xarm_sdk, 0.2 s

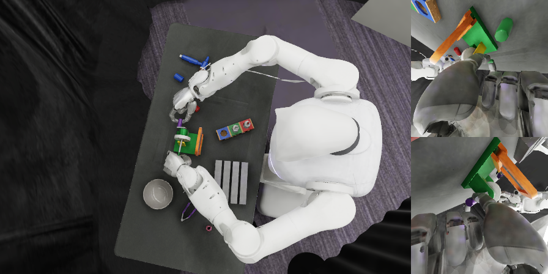R 561 -90 64, 1 70 -71, -100 2 0, 16, tips -47 -76 196, -47 -101 194, -28 -72 101, -7 -73 95, 13 -82 86. L 541 73 95, 1 -34 -94, 100 5 0, 4, tips -42 83 189, -43 95 189, -26 75 101, -7 77 96, 12 80 85. Camera 393 244 1402, 3 -20 -98, -99 -14 0
right.set_servo_cartesian([561.4, -90.4, 64.3, 179.7, 44.7, -91.5])
right.set_gripper_position(145)
right.move_thumb(-47.3, -76.4, 195.9)
right.move_index(-46.6, -101.1, 193.7)
right.move_middle(-28.0, -72.0, 101.2)
right.move_ring(-7.2, -72.9, 95.0)
right.move_little(13.4, -81.5, 86.3)
left.set_servo_cartesian([541.2, 72.7, 94.5, -179.9, 19.7, 92.7])
left.set_gripper_position(40)
left.move_thumb(-41.7, 82.9, 188.9)
left.move_index(-42.6, 95.2, 188.9)
left.move_middle(-25.8, 75.1, 101.0)
left.move_ring(-6.8, 77.4, 96.2)
left.move_little(12.5, 80.1, 85.4)

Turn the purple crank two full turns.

right.set_servo_cartesian([563.5, -89.9, 72.4, 179.7, 44.9, -91.4])
right.set_gripper_position(69)
right.move_thumb(-47.5, -76.0, 196.0)
right.move_index(-46.7, -101.2, 193.8)
left.set_gripper_position(0)
left.move_thumb(-41.9, 82.4, 189.2)
left.move_index(-42.5, 95.1, 188.8)
